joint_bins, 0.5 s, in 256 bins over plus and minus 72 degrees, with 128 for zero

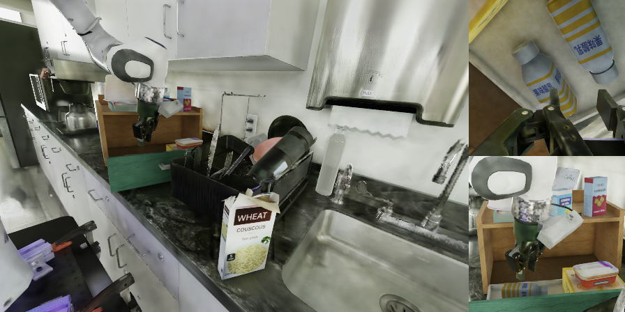R joints 20 -8 1 -143 23 136 -122, 428 208 143, -2 27 -96, -83 -53 -14, 42. Camera 91 -488 352, 75 58 -32, 63 -77 9

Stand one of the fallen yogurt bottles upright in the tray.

131 135 131 134 121 127 103 122
